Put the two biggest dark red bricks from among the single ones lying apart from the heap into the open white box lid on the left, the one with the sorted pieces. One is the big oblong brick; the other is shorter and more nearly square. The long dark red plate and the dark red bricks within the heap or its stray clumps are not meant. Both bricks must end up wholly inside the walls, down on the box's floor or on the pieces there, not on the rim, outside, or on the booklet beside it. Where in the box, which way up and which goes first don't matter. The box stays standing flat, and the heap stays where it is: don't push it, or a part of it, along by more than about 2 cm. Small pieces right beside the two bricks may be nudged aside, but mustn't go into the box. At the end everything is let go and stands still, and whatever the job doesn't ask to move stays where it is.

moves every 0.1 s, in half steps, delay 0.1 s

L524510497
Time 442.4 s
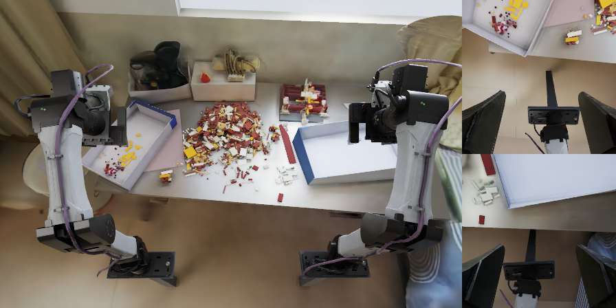C559 R591666357502589545600500495087 L409666356494587549600506502087

L546520495500502500500
L569528491
L577518488506500501500
L575510488510496501500
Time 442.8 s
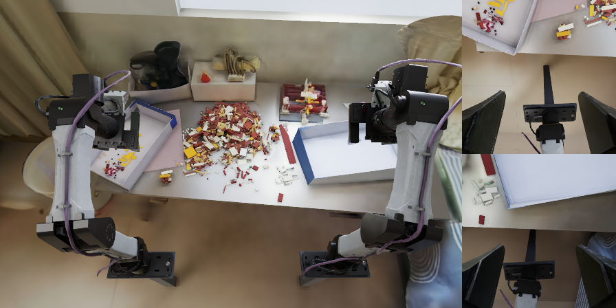C559 R591666357502589545600500495087 L420673355498590543600505495087

L573508490512494501500
L572514492510492499460
L572518492510490499460
L572518494510490499462
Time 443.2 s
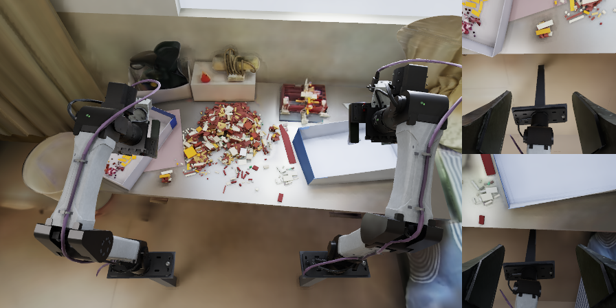C559 R591666357502589545600500495087 L432677353498590543599506491060

L572516494510490499485
L572514494510490499491
L572516496510492497500
L572522496508492497500
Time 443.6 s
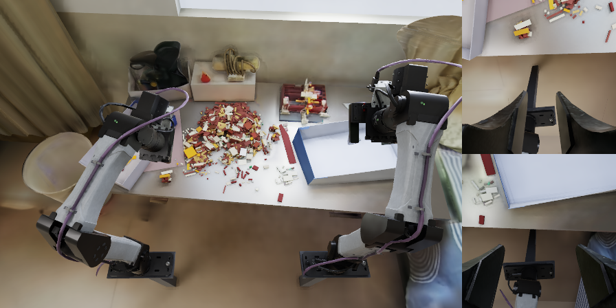C559 R591666357502589545600500495087 L447683351499590544599507488034

L574528498506492497500
L576532500504492500500
L577536502502492500500
L577538502502492500500
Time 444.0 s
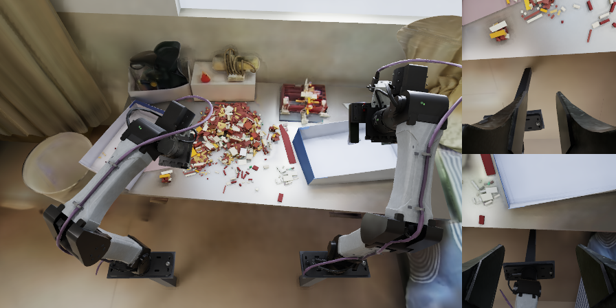C559 R591666357502589545600500495087 L458687349501590544599506486034

L577536502504494500500
L579536502504494500500
L579536502504494500500
L579538502504494500500
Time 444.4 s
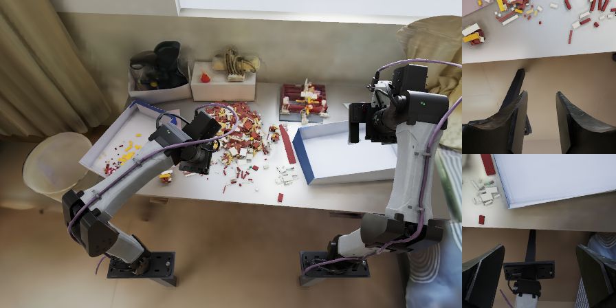C559 R591666357502589545600500495087 L471693348501590543598507483034

L579534502504496500500
L581530502504496498500
L583526503506496495500
L587522507508496495500
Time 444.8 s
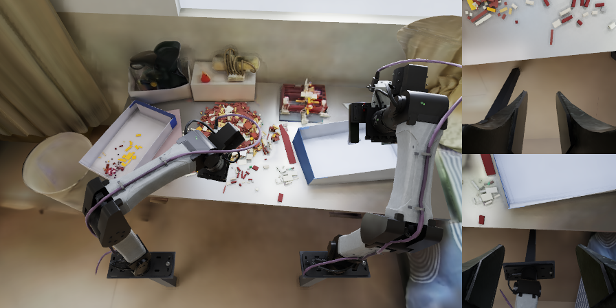C559 R591666357502589545600500495087 L483702345500591541598508481034

L589520507508496495500
L591522506506498495500
L589524505506498495500
L587526503506498495500
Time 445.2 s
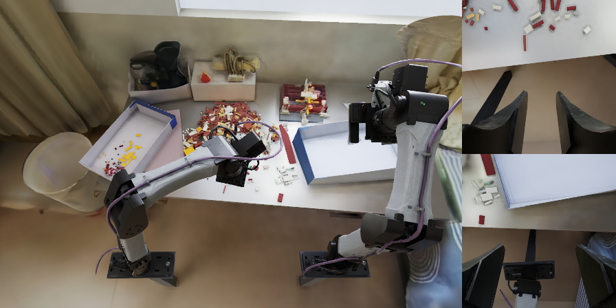C559 R591666357502589545600500495087 L498708344502591540597508478034

L587526501506498495500
L587528501506498495500
L587530501504498498500
L585532501
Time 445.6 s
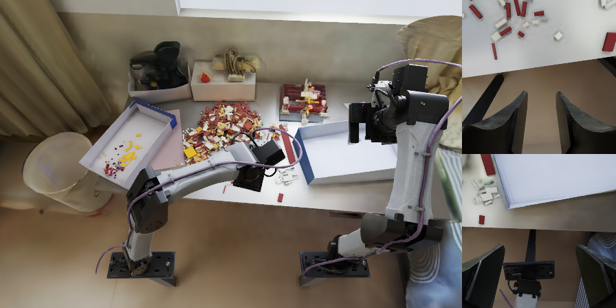C559 R591666357502589545600500495087 L510714343504592540597507475034

L585534501504498498500
L576534498
L568530499504498500500
L554524500
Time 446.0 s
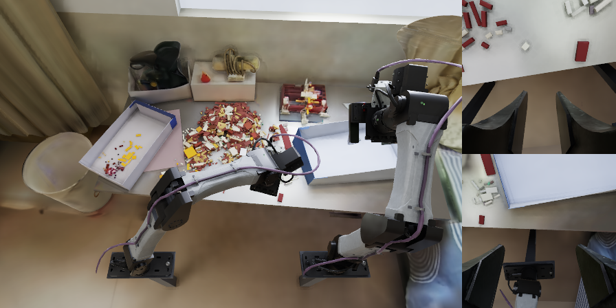C559 R591666357502589545600500495087 L523721342506592540596506474034

L542520500
L532516499
L526514499502496504500
L518514498
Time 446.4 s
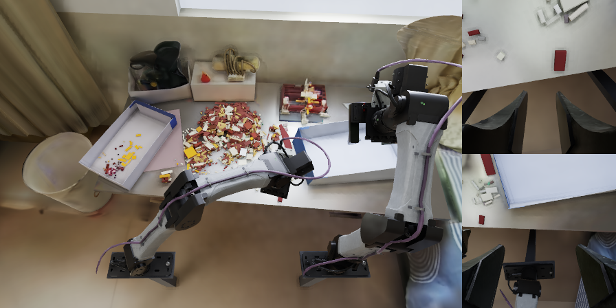C559 R591666357502589545600500495087 L532724342508591541596503473034

L506512497501498506500
L502512498501498506500
L504512496501498506500
L508514495501498506500
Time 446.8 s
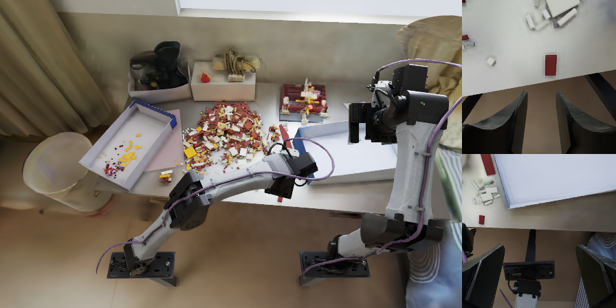C559 R591666357502589545600500495087 L534726343509591541596503473034

L508514495501498508500
L505512493501498508500
L501510494501496508500
L493510495501496508500
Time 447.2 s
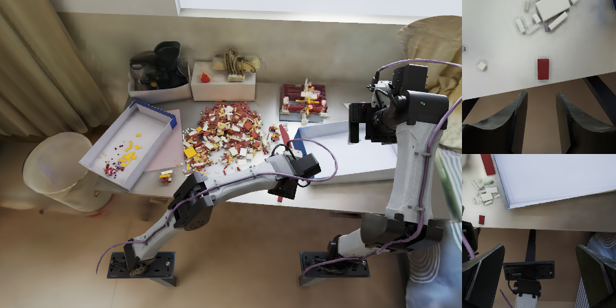C559 R591666357502589545600500495087 L537727343510591541596502472034

L489508495501496508500
L487508495501496508500
L487508495501496508500
L487508495501496510500
L487508495501496510500
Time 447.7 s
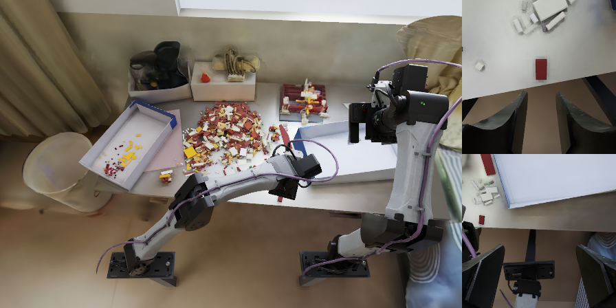C559 R591666357502589545600500495087 L537727342510591541596502472034

L487508495499496508500
L492506497499498506500
L494500501
hold
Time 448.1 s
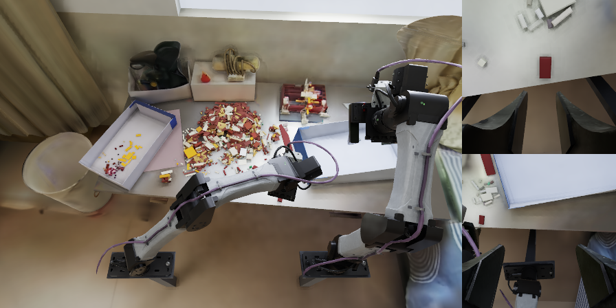C559 R591666357502589545600500495087 L536728342506591541596505474034

hold
hold
hold
hold
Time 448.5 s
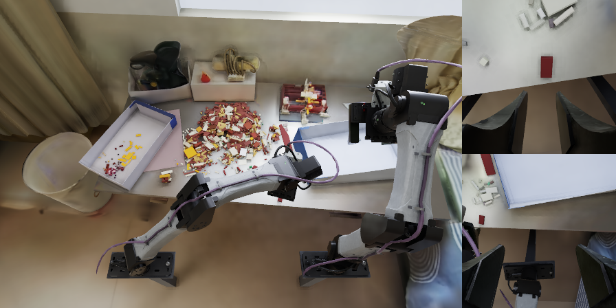C559 R591666357502589545600500495087 L536728342506591541596506474034

hold
L507510509504500498500
L514520519506500497500
L516532522510502497500
L516540522512502497500
L518536522511502493500
L516532520511502493500
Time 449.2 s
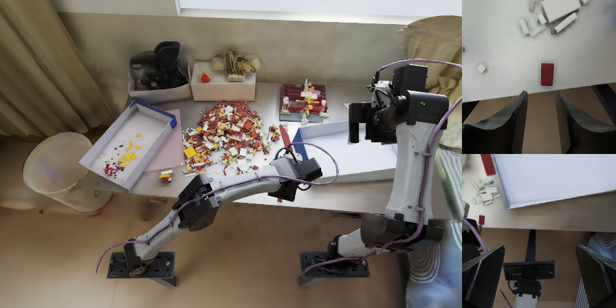C559 R591666357502589545600500495087 L536732343504590543596508475034

L514528517509504493500
L513524513508504495500
L511522511506504495500
L511520509506504495500
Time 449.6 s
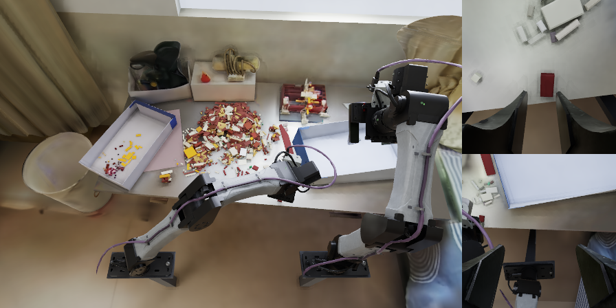C559 R591666357502589545600500495087 L537736344505589545597507475034

L507526507504504498500
L505524506
L507520505
L505518506
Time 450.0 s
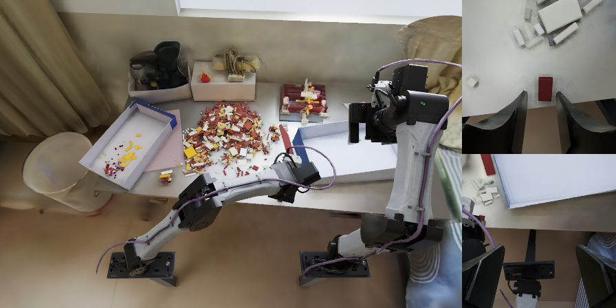C559 R591666357502589545600500495087 L537737345506589546597506475034

L505516506
L502516504
L502514504
L505514506
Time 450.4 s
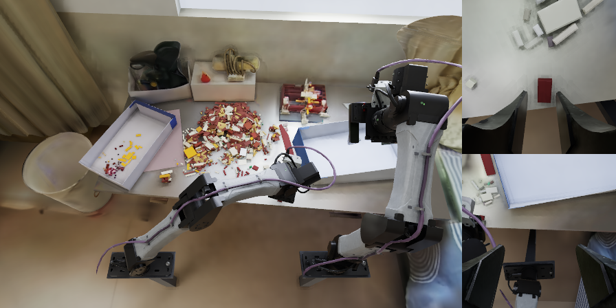C559 R591666357502589545600500495087 L537738345506589546596506475034

L504510504
L504504504
hold
hold
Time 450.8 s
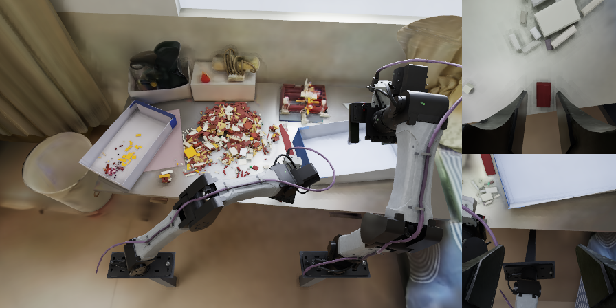C559 R591666357502589545600500495087 L538739345507588547596506473034

hold
hold
hold
L498500500500498500466
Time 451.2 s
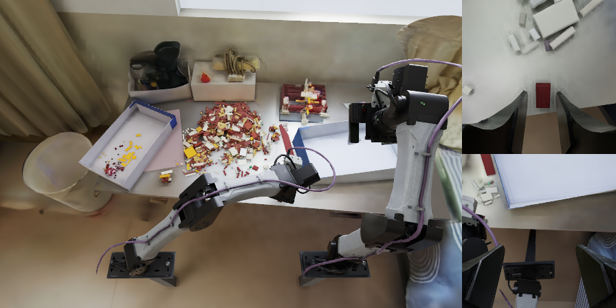C559 R591666357502589545600500495087 L538739345508588547596506473034

L498500500500498500466
L494500499498500502483
L492500497498500502486
L494500497498500502486
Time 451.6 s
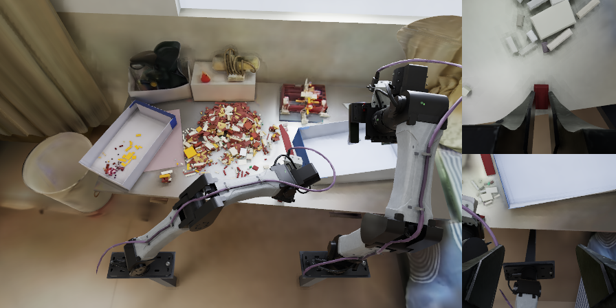C559 R591666357502589545600500495087 L539739346509588547596505473015

L494500497498500502486
L494482497
L494466497
L480422500
L464382502
L474384503
L491386509503500490490
L505402512504500485490
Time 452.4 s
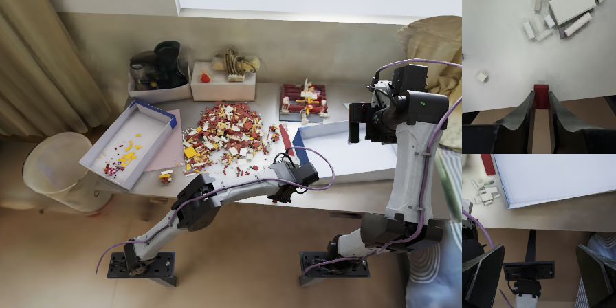C559 R591666357502589545600500495087 L534734344503589545596511473015

L507422511505500487490
L507432511505500487490
L509432511505500487490
L509436511505500487490
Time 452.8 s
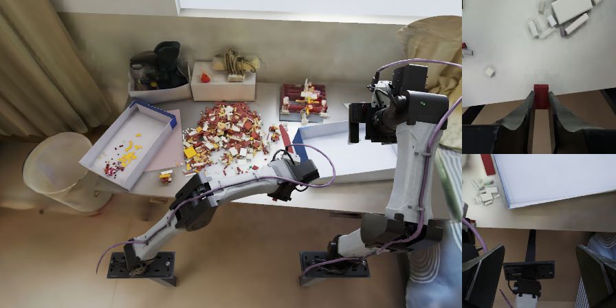C559 R591666357502589545600500495087 L533732344503589545596510473015

L509450509503500490490
L504476504501500494490
hold
L500516496
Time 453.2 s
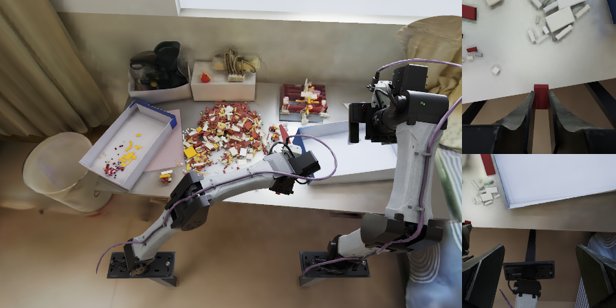C559 R591666357502589545600500495087 L535723346509587548596505473015

L500516496
L498516496
L500516496
L498516496
L498514496
L498514496
L500510496
L502508498
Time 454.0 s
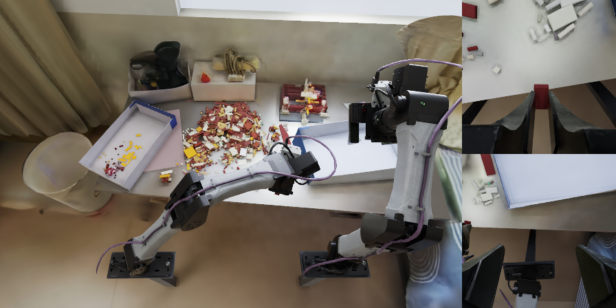C559 R591666357502589545600500495087 L535723346508588548596506473015

L502506498
L502506498
L502506500
L492496505
L481488508
L465476516
L454460525500498500490
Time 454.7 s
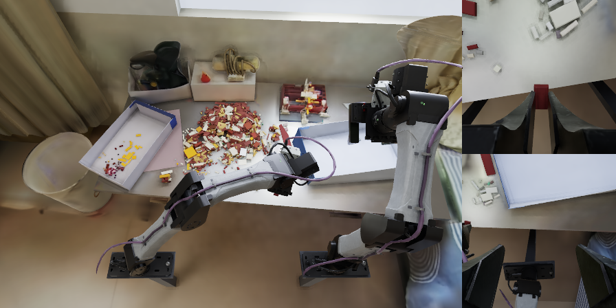C559 R591666357502589545600500495087 L532726346505589546596508473015

L443434534503496494490
L438414539505496489490
L432412539507498489490
L432420541507498489490
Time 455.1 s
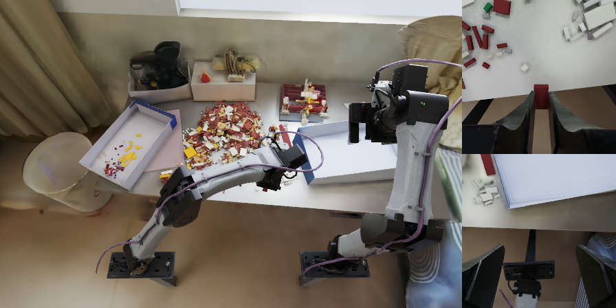C559 R591666357502589545600500495087 L523722350503589545596509475015

L430436542505500491490
L432446541505500491490
L434452545505500491490
L436454545507500489490
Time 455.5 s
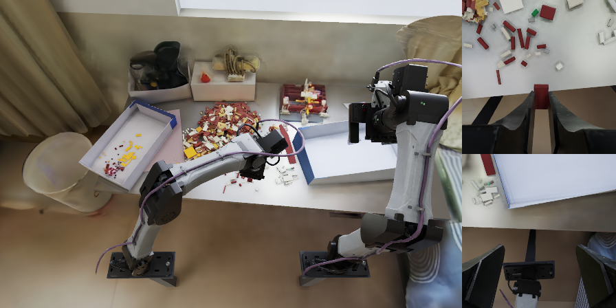C559 R591666357502589545600500495087 L507715356500590543597510478015

L437458547509500487490
L435462547509500487490
L437464549511500487490
L439464551511502487490
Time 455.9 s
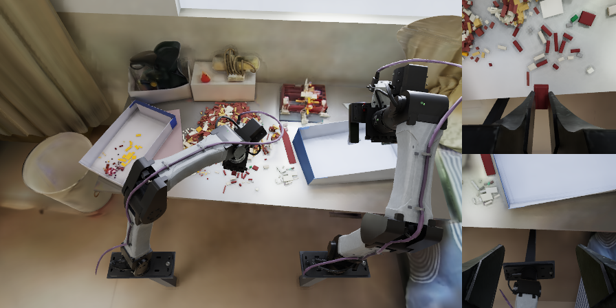C559 R591666357502589545600500495087 L494714362499591542598510481015

L439466551511502489490
L437466551513502489490
L437468551513502489490
L435468551513502489490
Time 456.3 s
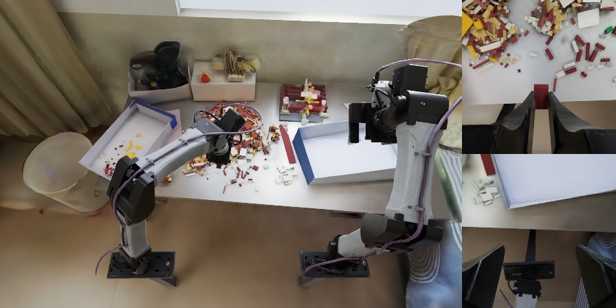C559 R591666357502589545600500495087 L481714368498591542598510484015

L437468553513502489490
L437468553513502489490
L437468553513502491490
L435468553513502491490
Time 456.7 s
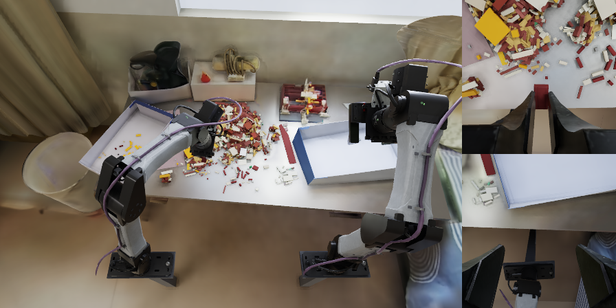C559 R591666357502589545600500495087 L468714374498591541599508487015

L435468553513504491490
L433470551513504491490
L433470551515504492490
L433470551515504492490
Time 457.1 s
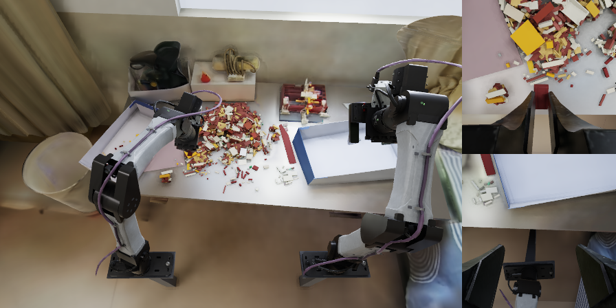C559 R591666357502589545600500495087 L456714380498591541599507489015

L433468551515504492490
L433468553515504494490
L434468557515502494490
L434468563515504494490
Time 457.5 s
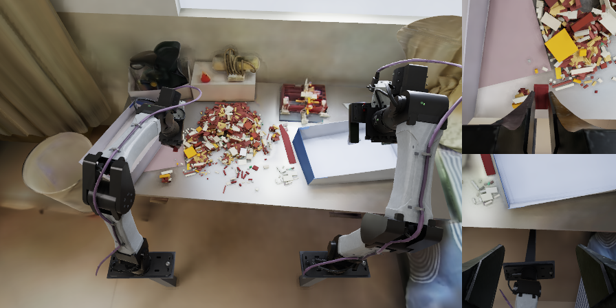C559 R591666357502589545600500495087 L441714385498591541599506491015

L435468569515504494490
L433478569514504497490
L430492564508504497490
L430496560506504497490
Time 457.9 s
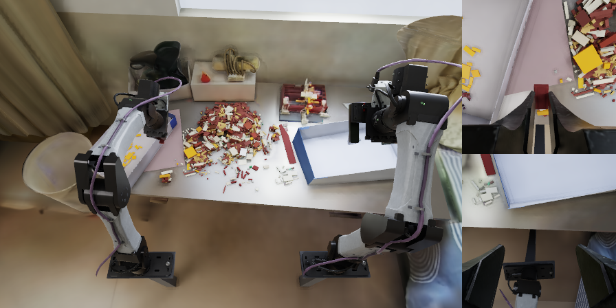C559 R591666357502589545600500495087 L430711392498590544600505493015

L430498558506504497490
L429504552506504497490
L433518547
L437530547504504498490
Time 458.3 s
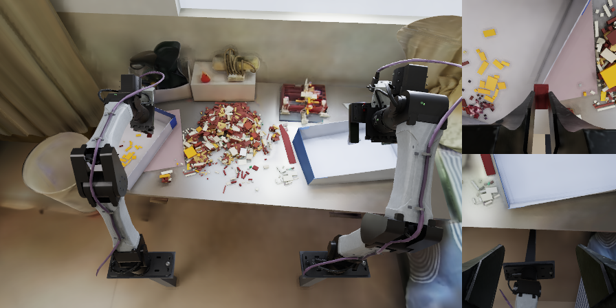C559 R591666357502589545600500495087 L417712399498589545600505495015

L447548546
L455556547508504497490
L469560548512504499490
L478562543512504499490
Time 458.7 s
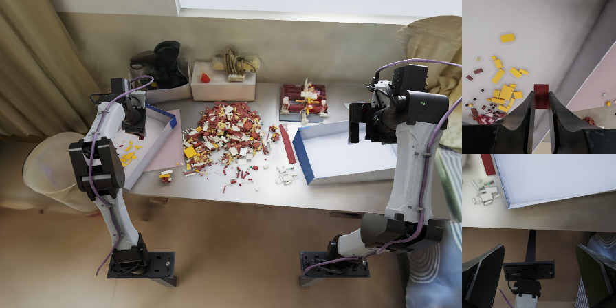C559 R591666357502589545600500495087 L408720402498591542600504496015

L488560535510504499490
L493554533510504499490
L495544531510504499490
L495536527510502499490
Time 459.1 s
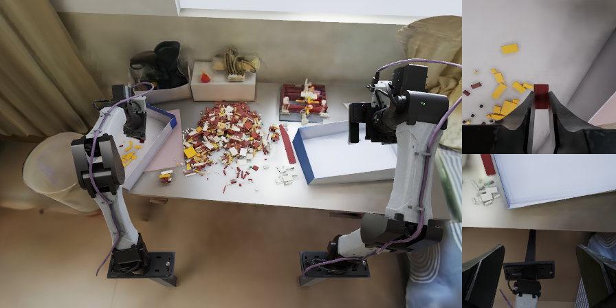C559 R591666357502589545600500495087 L406730403498590543600504494015

L495532527510502497490
L496526523510502497490
L496526523508502497490
L498526520508502499490
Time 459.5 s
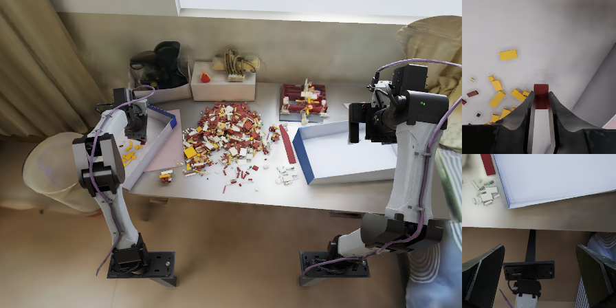C559 R591666357502589545600500495087 L406733404499590544600504494015

L498526520508502499490
L498526518508500499490
L498524520506500497490
L498518520506500497514
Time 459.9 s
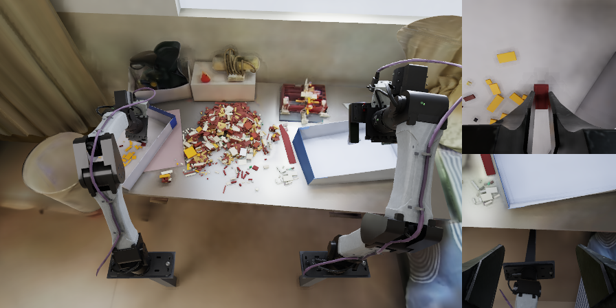C559 R591666357502589545600500495087 L406735404499590544600504494015

L498514520506500497513
L498510520508500499512
L498506520508500499500
L498508520508500499500
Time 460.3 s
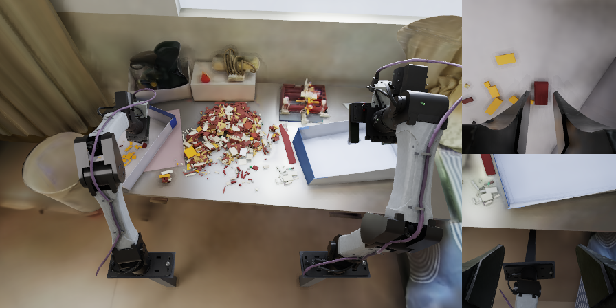C559 R591666357502589545600500495087 L406736405499589545600505494027

L499508514
L501508508
L500504504
hold
